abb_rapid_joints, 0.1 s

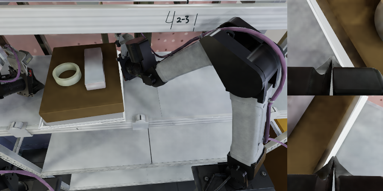R joints 39 116 63 25 7 4, 424 9 66, 76 47 -46, 52 -85 -1, 0. L joints 17 97 36 23 36 23, 383 335 41, 78 -37 -50, -41 -91 4, 0. Camera -95 -16 568, 61 -7 -79, -8 -100 3
T_ROB_R: MoveAbsJ [38.8,115.6,63.2,25.1,6.6,3.7], vmax, fine, tool0;
T_ROB_R: g_MoveTo 0.0;
T_ROB_L: MoveAbsJ [17.3,97.2,35.6,23.0,35.8,22.5], vmax, fine, tool0;
T_ROB_L: g_MoveTo 0.0;

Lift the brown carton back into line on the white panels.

T_ROB_R: MoveAbsJ [38.8,115.5,61.1,24.8,6.5,3.5], vmax, fine, tool0;
T_ROB_L: MoveAbsJ [17.5,96.7,36.6,22.8,36.2,22.9], vmax, fine, tool0;
